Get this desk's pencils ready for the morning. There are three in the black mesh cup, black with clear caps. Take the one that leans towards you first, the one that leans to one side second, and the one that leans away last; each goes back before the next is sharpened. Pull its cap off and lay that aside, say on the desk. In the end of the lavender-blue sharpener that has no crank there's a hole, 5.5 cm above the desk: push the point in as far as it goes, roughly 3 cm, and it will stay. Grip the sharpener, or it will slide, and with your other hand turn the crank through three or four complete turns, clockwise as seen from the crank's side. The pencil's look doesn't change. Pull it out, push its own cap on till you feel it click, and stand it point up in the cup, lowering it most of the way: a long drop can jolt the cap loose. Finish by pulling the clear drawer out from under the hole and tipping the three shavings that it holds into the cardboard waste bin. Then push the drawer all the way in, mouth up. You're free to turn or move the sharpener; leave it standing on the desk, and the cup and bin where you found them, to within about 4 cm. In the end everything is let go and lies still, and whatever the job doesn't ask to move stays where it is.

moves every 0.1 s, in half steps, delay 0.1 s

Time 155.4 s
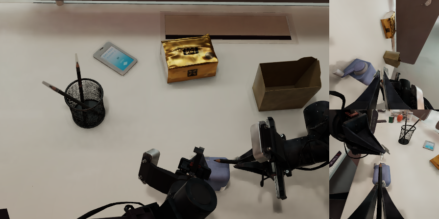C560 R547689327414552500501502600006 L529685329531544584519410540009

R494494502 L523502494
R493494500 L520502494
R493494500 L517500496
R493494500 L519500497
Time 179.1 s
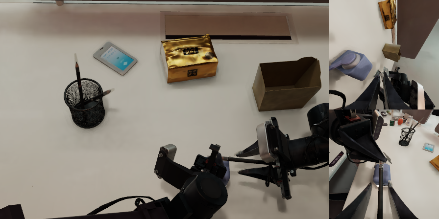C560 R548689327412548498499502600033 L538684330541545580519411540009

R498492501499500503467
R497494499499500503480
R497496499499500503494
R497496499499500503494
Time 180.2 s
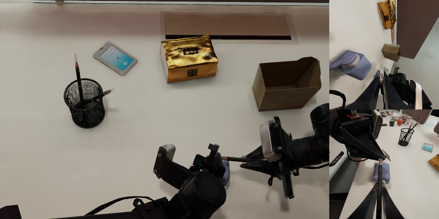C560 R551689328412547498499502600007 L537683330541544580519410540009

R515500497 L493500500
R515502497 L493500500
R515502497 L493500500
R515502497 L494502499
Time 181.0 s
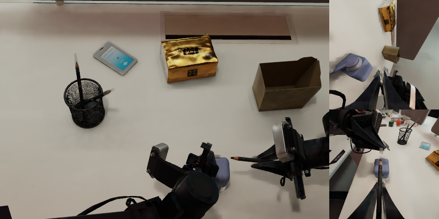C560 R556689328411546499500502600007 L534683330540544580518410540009

L503500498
L505500497
L505500497
L505500497
L505500497
L505500497
L505500497
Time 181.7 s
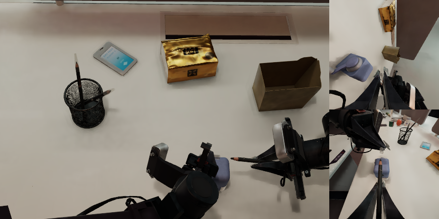C560 R556690328411546499500502600007 L534683330540544580518410540009

L503498498
hold
hold
hold
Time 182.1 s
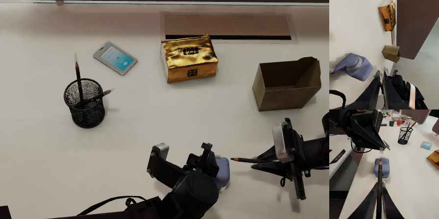C560 R556690328411546498499502600007 L534683330541545580519410540009

R527526501500502486494 L499502488508510509492
R557552502500502471494 L495506479517518518492
R557572502501502470494 L495508465529530529492
R537576501500502476494 L495506457535538534492
R514550503501500487494 L495506453540542538492
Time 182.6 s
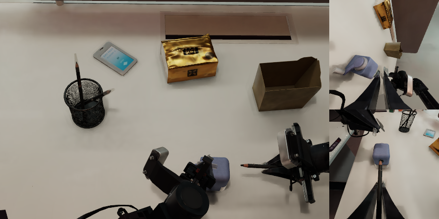C560 R564699327419558499501502600007 L532685325546541579535410527009

R506520506 L495504453540544538492
R501502504 L495506453541544540492
L495506453543544539492
L495512457543544539492
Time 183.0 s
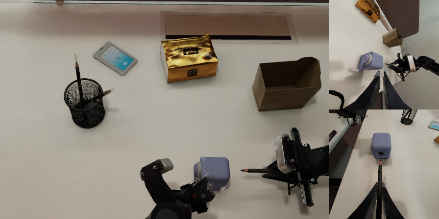C560 R565703327421561499500502600007 L530688316557536574559419493009

L496516462541544540492
L498522468541544540492
L498528472541544540492
L498536479541544540492
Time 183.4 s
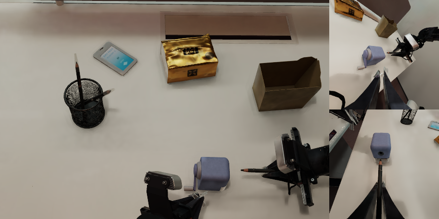C560 R565703328421561499500502600007 L528692309568535564569442458009

L500542483541544540492
L500550486541544540492
L500552486541544540492
L500552486541544540492
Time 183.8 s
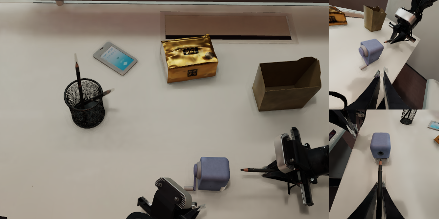C560 R565703328421561499500502600007 L528700305576538553564472428009

L500552486541544540492
L500534490527528525492
L499516496512512511492
L501506497
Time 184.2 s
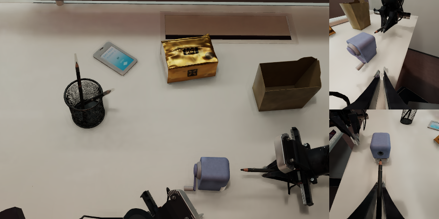C560 R565703328421561499500502600007 L527706304578543545550500413009

L500506500
L500506500
L502506499
L502506499
L500506500
L500504500
L500504500
L500504500
L502504499
L502506499
L500518500494502506492
L500530500492502510492
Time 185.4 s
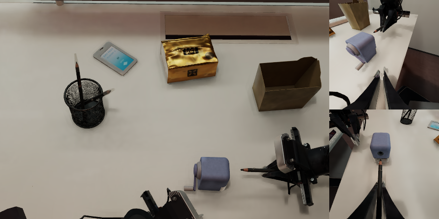C560 R565703328421561499500502600007 L527707304578544544549501413009

L499532498494500509492
L498530497496500505492
L499516498
L502506499
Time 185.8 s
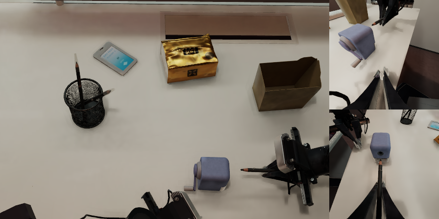C560 R565703328421561499500502600007 L527712303576549543549500413009

L502502499500500500524
L502504499500500500524
L502504499500500500518
hold
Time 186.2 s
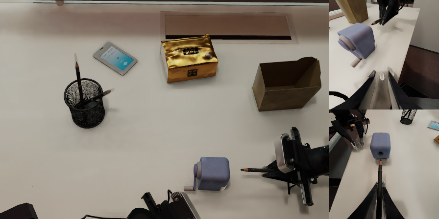C560 R565703328421561499500502600007 L527712304576548543549500413030

hold
hold
hold
hold
hold
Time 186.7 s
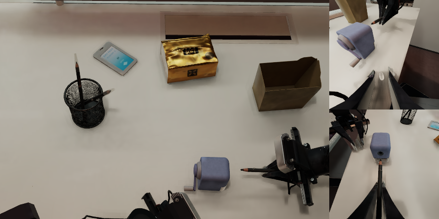C560 R565703328421561499500502600007 L527712303576548543548500412031

L489494495
L479488490
L464470483500506500505
L457458479498512501505
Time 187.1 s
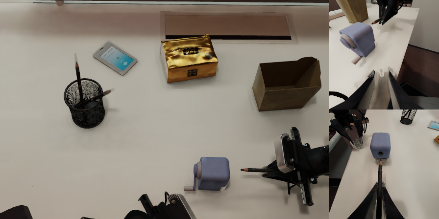C560 R565703328421561499500502600007 L525711302577548542548501412032

L463450489498524501515
L474450498498534501513
L488464525499540503521
L500474546499540503515
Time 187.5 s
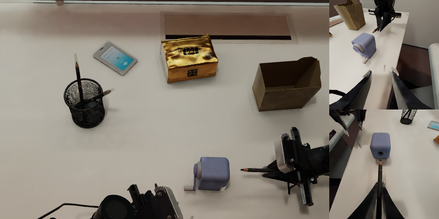C560 R565703328421561499500502600007 L519700302582547531535500407051

L501488538498530504508
L504498538498526504514
L506500549497526502514
L507498560497526502508
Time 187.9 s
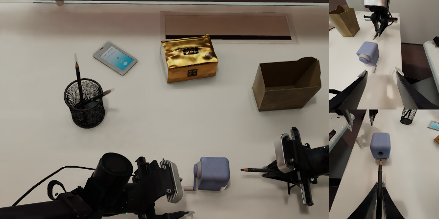C560 R565703328421561499500502600007 L520697312586548516519500402070

L511498560497526502513
L516502556496528501512
L511504545496524501507
L523516520496516501500
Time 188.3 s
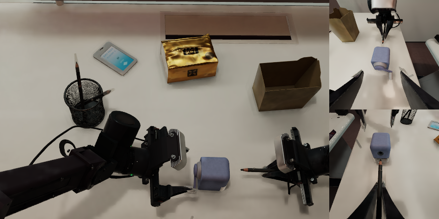C560 R565703328421561499500502600007 L523697326588548504505500400086

L536524500497510499500
L536522493497506499500
R493504500 L533514495
R486506500 L527510501
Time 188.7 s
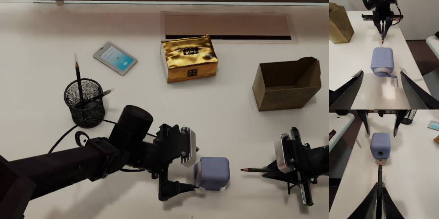C560 R565703328421561499500502600007 L529701327588548499499499400086

R483508500 L524510500
R490504500 L514506500
R494498502 L512504499
R493496500 L512504499
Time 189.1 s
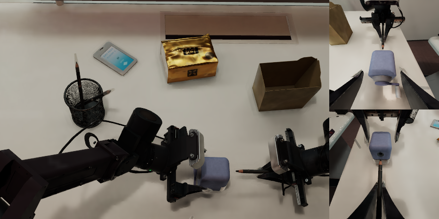C560 R563705328421562499500502600007 L533703327588548499499500400086

R491496501 L516506499
R491496501 L516506499
R491494501 L514504500
R493494500 L512504499
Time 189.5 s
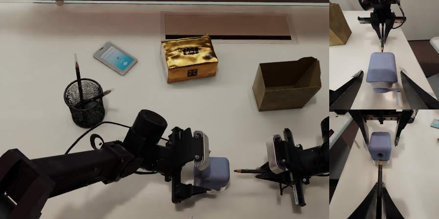C560 R562706328422562499500502600007 L535704327588548499499500400086

R494494499 L507502500497500499460
R497496499 L502500499497500499460
R497496499 L500498500498500501472
R498494501 L500498500498500501490
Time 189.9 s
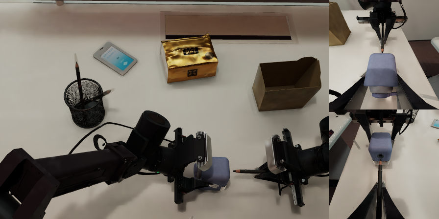C560 R561706328422562499500502600007 L537705327588548499499499400056

R498494501 L500498500498500501490
R498494501 L499498498497500499490
R498494501
R497494499
R497494499
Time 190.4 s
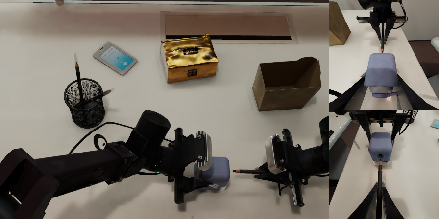C560 R561705328421562499500502600007 L537705327587548499499499400057

hold
hold
hold
hold
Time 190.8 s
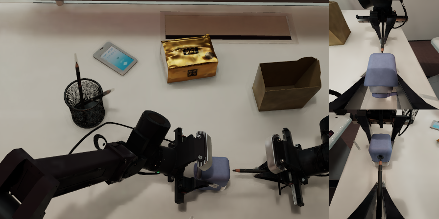C560 R561705328421562499500502600007 L537705327588548499499499400057

hold
R496500501
R493500500
R488500501
R488500501
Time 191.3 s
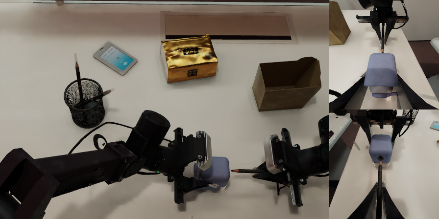C560 R560705328421562499500502600007 L536705327588548498499498400057

R488500501
R488500501
R488500501
R488500501
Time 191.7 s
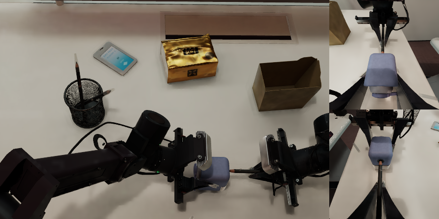C560 R558705328421562499500502600007 L536705327588548498499498400057

R489500502
R489502502
R489502502
R487502502
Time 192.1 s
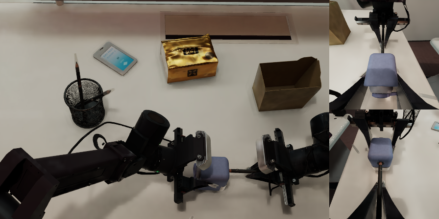C560 R556705328421562500501502600007 L536705327588548498499498400057

R488502501
R490502500 L503500498
R492502498 L503498498
R492502498 L503500498
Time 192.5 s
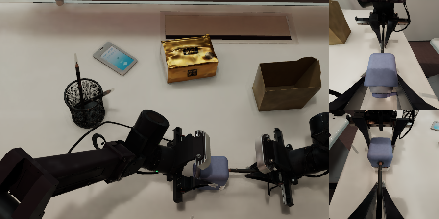C560 R556705328422562500502502600007 L536705328588548498499498400057

R492500498 L503500498
R492500498 L503498498
R492502498 L503498498
R492502498 L503500498
R492500498
R492500498 L503500498
R492500498 L503500498
R492500498 L503498498
R492500498
R503500498
R520500501
R537500504 L496500508
R532500505 L496500508
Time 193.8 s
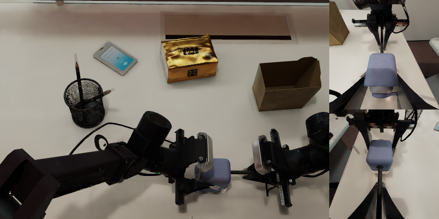C560 R555705327421562498499503600007 L537705326588548497498498400057

R528498503 L496500505
R526498502 L496500505
R527500501 L496500505
R528502498 L496500505
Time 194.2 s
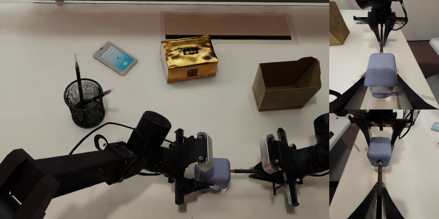C560 R558705328421561499500502600007 L537705326588548497498498400057

R526502499 L497500507
R521502498 L497500507
R514502500 L499500506
R512504499 L498500504
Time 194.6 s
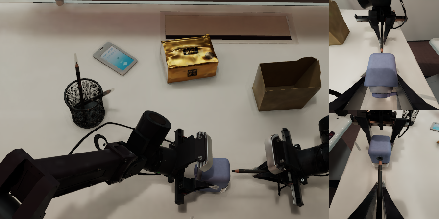C560 R560704328421561499500502600007 L537705326588548497498498400057

R513504501 L499500506
R512504499 L499500506
R512504499 L498498504
R512504499 L498500504
R513504498 L498500504
R513504501
R512504499
R509504499
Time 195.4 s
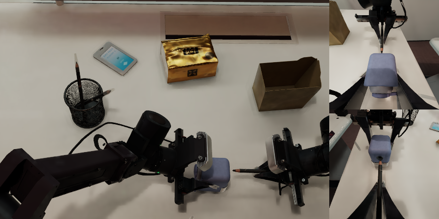C560 R561704328421561499500502600007 L537705327588548498499498400057

R509504499
R509502499
R509504499
R509504499
R509504499
R509504499
R509504499
R507502500
R504502499
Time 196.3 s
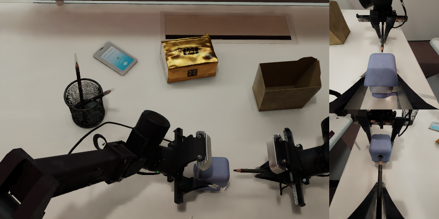C560 R562704328421561499500502600007 L536705327588548498499498400057

hold
hold
hold
R494500499
R484498498
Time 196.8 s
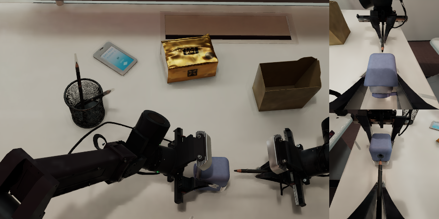C560 R562705328421561499500502600007 L536705327588548498499498400057

R482498498
R483496500
R487496502
R488496503
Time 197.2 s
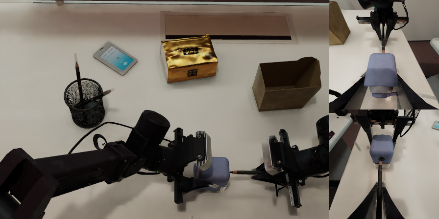C560 R559705327421562498500502600007 L536705327588548498499498400057

R488496503
R487496502
R487496502
R485496503
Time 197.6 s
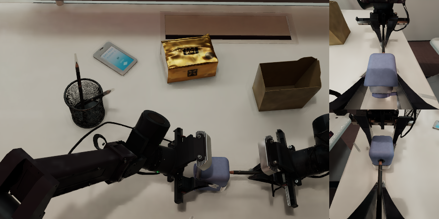C560 R558705327422562498500503600007 L536705327588548498499498400057

R488498503
R488498503
R489496502
R489494502
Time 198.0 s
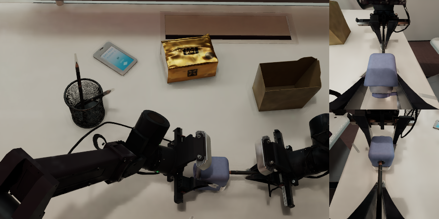C560 R556706327422562499500502600007 L536705327588548498499498400057

R491494501
R491494501
R491494501
R491494501
R491494501
R491494501
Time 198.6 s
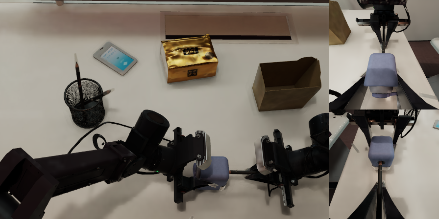C560 R556706327422563499501502600007 L536705327588548498499498400057

R493496500
R493496500
R493496500
R493496500
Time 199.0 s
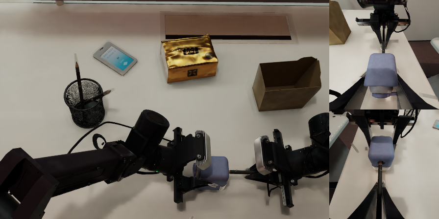C560 R556706327422563499501502600007 L536705328588548498499498400057

R493496500
R494496499
R494496499
R496496501
hold
R508500502 L496500508
R510500500 L496500508
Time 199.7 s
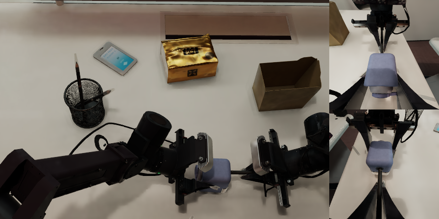C560 R554705327421561498499502600007 L537705326588548497498498400057

R511500502 L497500507
R511500502 L496502505
R511500502 L497500507
R501502502 L497500507
R491502501 L496500505
R491502501 L496500505
R487502499 L501500504
R483502497
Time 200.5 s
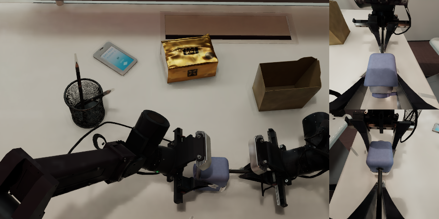C560 R553705328421562500501501600007 L536705327588548498499498400057

R481502496
R481502496
hold
hold
